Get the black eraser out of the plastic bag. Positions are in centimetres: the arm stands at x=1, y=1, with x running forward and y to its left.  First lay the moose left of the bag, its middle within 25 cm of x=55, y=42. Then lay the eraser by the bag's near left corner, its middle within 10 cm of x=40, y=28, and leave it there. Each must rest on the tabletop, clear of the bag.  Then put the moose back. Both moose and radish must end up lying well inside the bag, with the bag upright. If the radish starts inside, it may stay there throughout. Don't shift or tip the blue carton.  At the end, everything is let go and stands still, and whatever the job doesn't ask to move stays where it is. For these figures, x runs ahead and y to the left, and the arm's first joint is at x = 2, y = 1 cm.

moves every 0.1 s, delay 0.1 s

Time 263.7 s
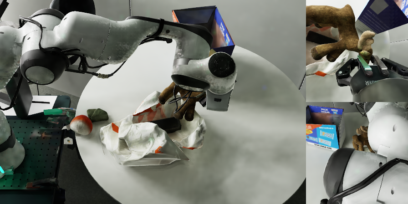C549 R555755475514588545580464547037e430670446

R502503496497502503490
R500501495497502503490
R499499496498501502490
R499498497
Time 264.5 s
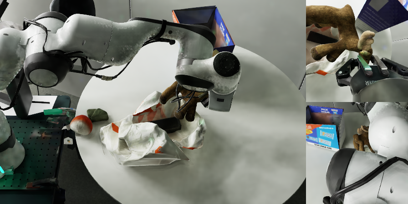C549 R555756474512590543582467547037e431672446

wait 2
R485500504499504503490
R471499509498508505490
R457498514498511507490
R461495511498509505490
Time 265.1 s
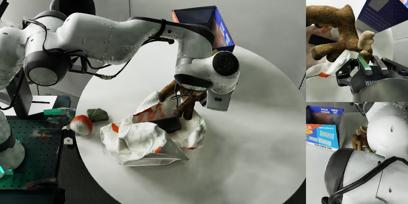C549 R553757476510590542585470543037e430671447

R457495511497509504490
R453497510496510504490
R448501512496512504490
R456501509496509502490
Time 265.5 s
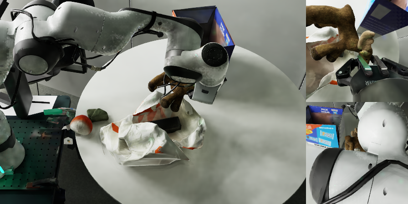C549 R542757481507592539591478535037e423663450

R455502512496510502490
R454503514496511502490
R450505517495513502490
R459504513496510501490
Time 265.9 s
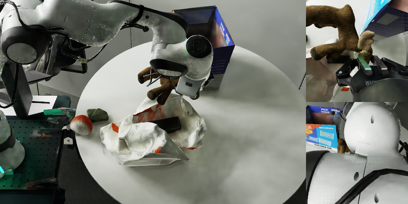C549 R533758486507593536594482528037e417658453

R459505516496511501490
R460506519496512501490
R458509523495514501490
R466507518496511500490
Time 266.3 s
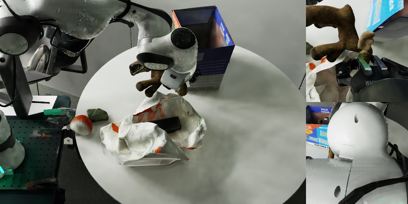C549 R524760493507594532598487518037e411653456

R468508521496511499490
R469510522496513499490
R468513527496515500490
R473509521497511499490
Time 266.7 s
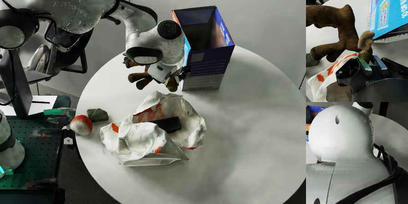C549 R516764502508596527599489506037e407651459

R475511523497511499490
R477512525497513498490
R477515529496515498490
R481512523497511498490
